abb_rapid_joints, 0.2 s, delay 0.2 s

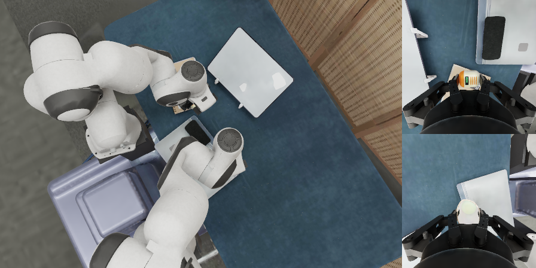R joints 15 -13 22 -161 8 148 80, 299 -36 126, 0 -2 -100, -100 8 -1, 49. L joints -4 -13 -4 -173 -3 160 27, 302 208 79, 0 0 -100, -98 -22 0, 51. Camera 157 -130 1369, 8 16 -98, 89 -45 0
T_ROB_R: MoveAbsJ [15.4,-13.4,22.2,-161.4,8.3,148.4,79.7], vmax, fine, tool0;
T_ROB_R: g_MoveTo 49.4;
T_ROB_L: MoveAbsJ [-4.4,-13.2,-4.0,-173.3,-3.2,160.2,27.3], vmax, fine, tool0;
T_ROB_L: g_MoveTo 50.5;

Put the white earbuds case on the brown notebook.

T_ROB_R: MoveAbsJ [16.2,-10.7,25.7,-157.5,6.9,146.6,85.5], vmax, fine, tool0;
T_ROB_R: g_MoveTo 9.4;
T_ROB_L: MoveAbsJ [-0.1,-11.0,0.2,-173.0,-0.5,162.1,33.3], vmax, fine, tool0;
T_ROB_L: g_MoveTo 10.6;
